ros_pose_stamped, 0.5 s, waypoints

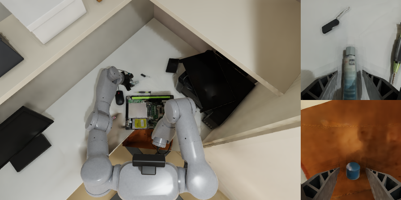R 231 -78 -76, 17 -5 -98, 26 97 -1, 39. L 581 140 12, 20 -45 -87, -92 -40 0, 38. Camera 67 0 1232, 31 1 -95, 4 -100 1
right_pose: {position: {x: 0.2305, y: -0.0783, z: -0.0763}, orientation: {x: 0.130, y: 0.988, z: -0.015, w: 0.087}}
right_gripper: {position: 0.0388}
left_pose: {position: {x: 0.5808, y: 0.1400, z: 0.0123}, orientation: {x: 0.809, y: -0.531, z: 0.212, w: 0.137}}
left_gripper: {position: 0.0376}

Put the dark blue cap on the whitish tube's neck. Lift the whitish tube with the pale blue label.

right_pose: {position: {x: 0.2288, y: -0.0774, z: -0.0727}, orientation: {x: 0.128, y: 0.988, z: -0.012, w: 0.086}}
right_gripper: {position: 0.0000}
left_pose: {position: {x: 0.5807, y: 0.1404, z: 0.0166}, orientation: {x: 0.806, y: -0.534, z: 0.213, w: 0.137}}
left_gripper: {position: 0.0000}
